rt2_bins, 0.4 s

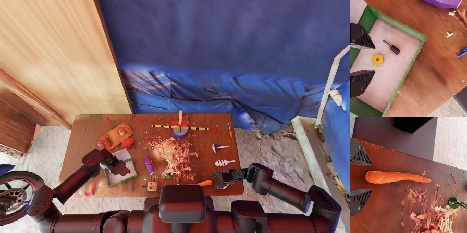R 204 -225 55, -8 49 -87, 99 16 0, 44. L 289 381 53, 0 0 -100, -77 64 0, 40. Camera 64 8 1268, 45 1 -90, -1 -100 -1

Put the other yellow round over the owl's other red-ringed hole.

0 128 128 128 128 128 128 148 126 125 120 128 128 128 158
